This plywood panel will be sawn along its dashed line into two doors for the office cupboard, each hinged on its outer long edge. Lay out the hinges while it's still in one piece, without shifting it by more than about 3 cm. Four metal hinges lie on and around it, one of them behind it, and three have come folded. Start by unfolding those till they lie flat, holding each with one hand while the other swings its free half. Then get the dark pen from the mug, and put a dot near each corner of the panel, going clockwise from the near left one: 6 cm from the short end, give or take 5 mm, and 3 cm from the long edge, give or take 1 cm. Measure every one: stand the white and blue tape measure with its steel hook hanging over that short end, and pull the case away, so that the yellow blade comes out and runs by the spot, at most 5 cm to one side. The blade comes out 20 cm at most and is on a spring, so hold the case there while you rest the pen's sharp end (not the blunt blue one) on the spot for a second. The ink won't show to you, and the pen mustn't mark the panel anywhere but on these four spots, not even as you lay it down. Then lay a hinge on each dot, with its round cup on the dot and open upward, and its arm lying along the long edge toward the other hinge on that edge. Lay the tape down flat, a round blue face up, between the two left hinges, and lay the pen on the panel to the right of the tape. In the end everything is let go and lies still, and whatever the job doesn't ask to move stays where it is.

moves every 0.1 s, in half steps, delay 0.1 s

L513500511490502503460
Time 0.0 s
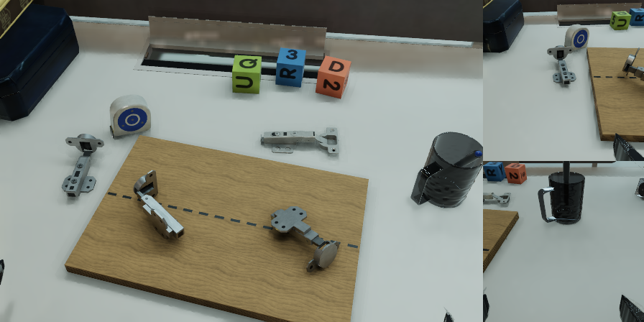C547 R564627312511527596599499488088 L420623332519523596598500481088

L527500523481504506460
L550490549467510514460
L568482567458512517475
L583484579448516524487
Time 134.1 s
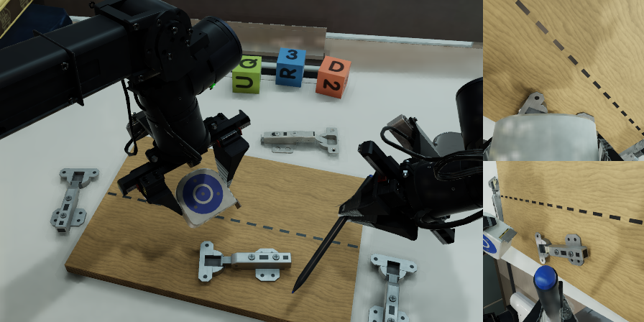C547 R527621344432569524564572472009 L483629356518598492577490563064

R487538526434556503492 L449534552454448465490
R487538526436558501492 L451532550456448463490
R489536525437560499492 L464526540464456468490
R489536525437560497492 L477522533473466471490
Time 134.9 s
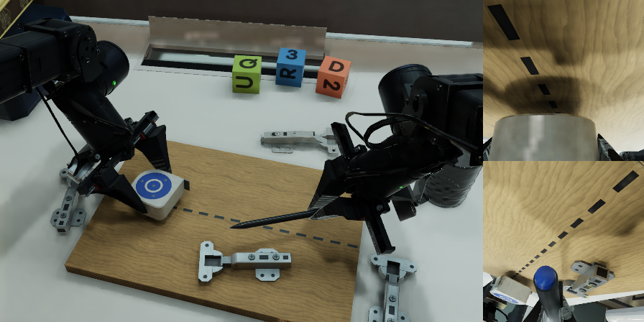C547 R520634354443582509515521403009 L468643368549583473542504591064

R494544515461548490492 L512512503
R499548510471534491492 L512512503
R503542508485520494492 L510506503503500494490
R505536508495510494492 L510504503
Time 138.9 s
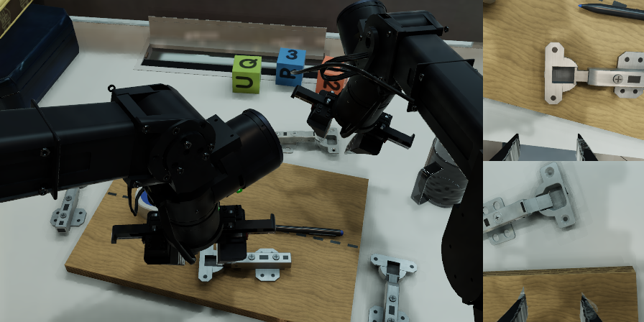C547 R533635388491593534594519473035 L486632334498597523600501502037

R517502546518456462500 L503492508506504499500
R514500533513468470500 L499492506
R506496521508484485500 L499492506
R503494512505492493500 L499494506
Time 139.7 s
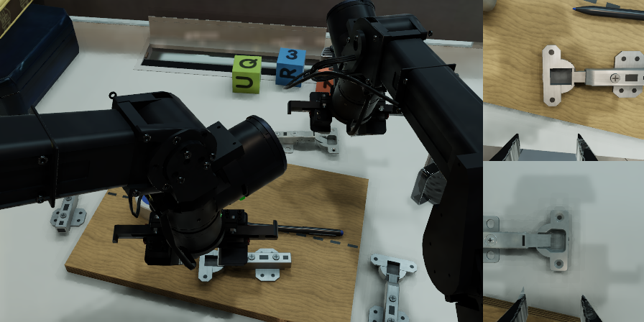C547 R536636394499591540600502497035 L486631335499597525600501501037

R502496504
R502496504
hold
hold
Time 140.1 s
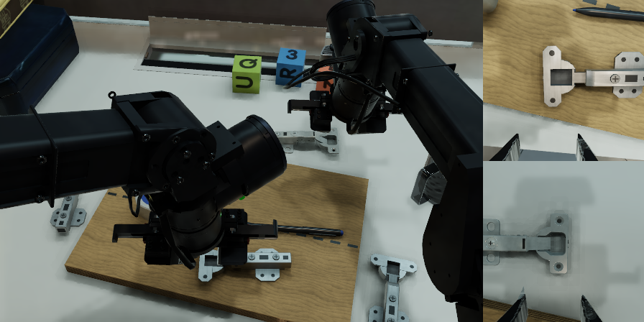C547 R536635395499591542600502497035 L486631335499597526600501501037

hold
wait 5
R500518502 L500518502
R499534506 L500536504500498500500
R499552512500502500500 L501556506
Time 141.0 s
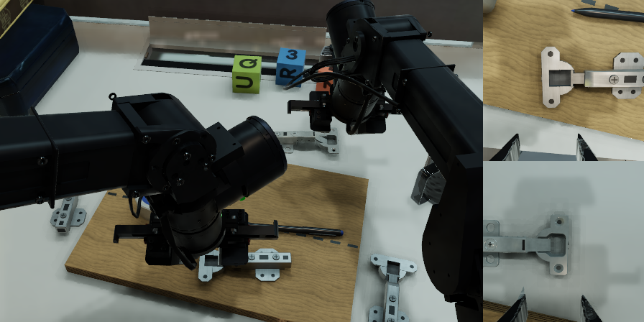C547 R536637395500591541600502497035 L487632335499596526600501501037

R498558518 L501566510
R500556516 L501564510
R500546514 L501554510
R499534512 L501544506
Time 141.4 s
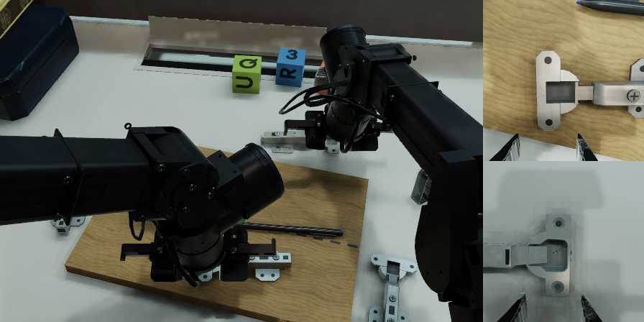C547 R535648397500592540600501497035 L487643337499596526600501502037

R499528508 L498538502498498502500
R499514506 L498520502
R498498504 L498508502500498500500
R498496502502502500465 L498504500500500500463
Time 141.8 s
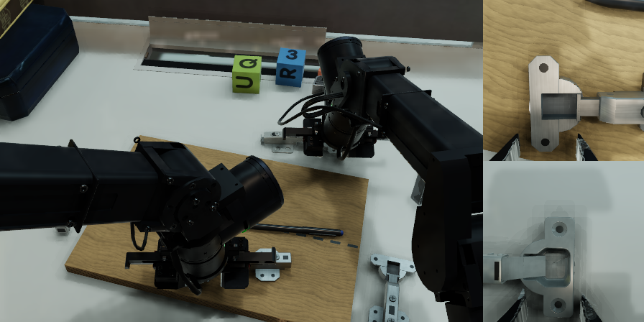C547 R535651398500591541600501497035 L487646337499596526600501502037

R500498500500502500465 L498504500500500500463
R500498502500500500479 L498504500500500500478
R500498500500500502483 L498504500500500500484
R498498500500500502483 L498504500500500500484
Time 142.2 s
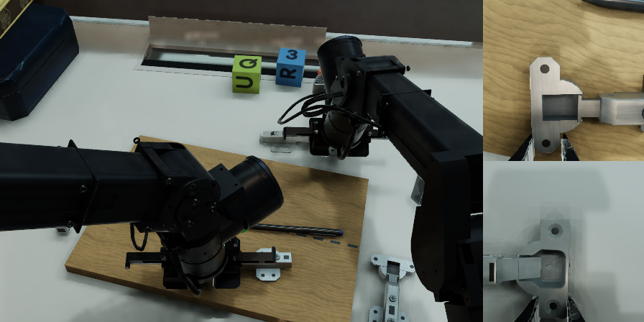C547 R536651398501591541600501497018 L487646337499596527600501502017

R498498500500500502483 L498504500500498500484
L498486500
R498496500 L500470500500498498490
R498494500 L493448513500502500490
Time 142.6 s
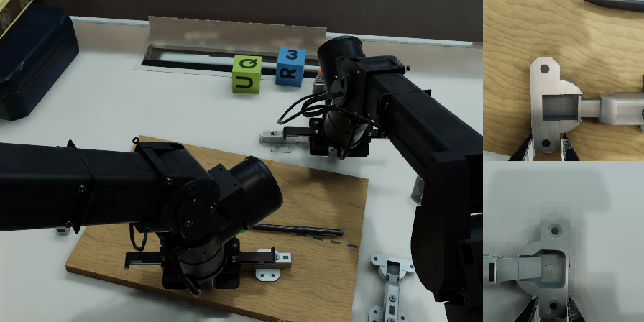C547 R536651398501591541600501497018 L486645337498597526600502501018

R498490500 L491430527
R498462498504502502490 L478424553500508500490
R498434496506502501490 L468426570498512500490
R495414472508508501490 L458442589498516500490
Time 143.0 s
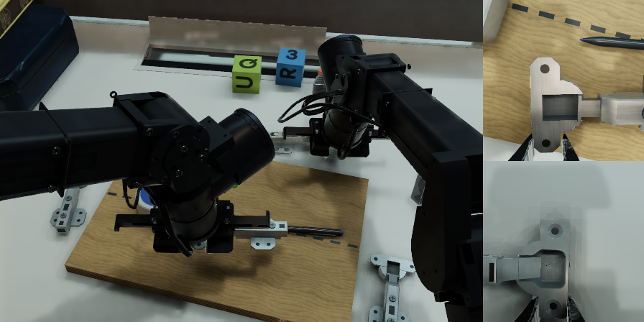C547 R536648396500592540600501496018 L483632346500596527600500499018

R492410449508514501490 L455460600498518502490
R485436419506520501490 L453488606496520502490
R477462406504524502490 L454500610498522502490
R481492422504524502490 L460514597498522500490
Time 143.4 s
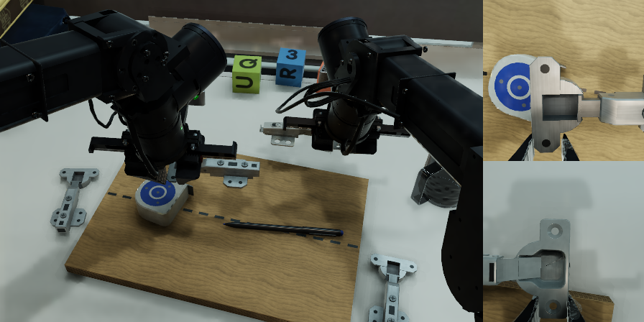C547 R533637381504592539599502487018 L473627368501596527599502490018

R488506443506520501490 L469522584498520500490
R494532466506516499490 L476544577498518498490
R500546480504512498490 L477562579500518496490
R502538498504508498490 L485568564500514496490
